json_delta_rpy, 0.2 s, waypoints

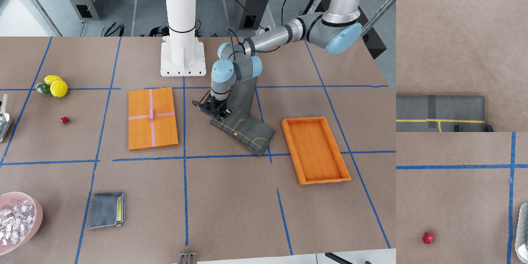R 438 -711 219, -5 12 -99, -2 -99 -12, 88. L 396 158 21, 5 6 -100, -61 -79 -8, 33. Camera 848 4 825, -42 6 -91, 5 100 4

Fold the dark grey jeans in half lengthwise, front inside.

{"right": {"position": {"x": 0.0, "y": 0.1, "z": 0.0}}, "left": {"position": {"x": -2.0, "y": -0.9, "z": -1.1}}}
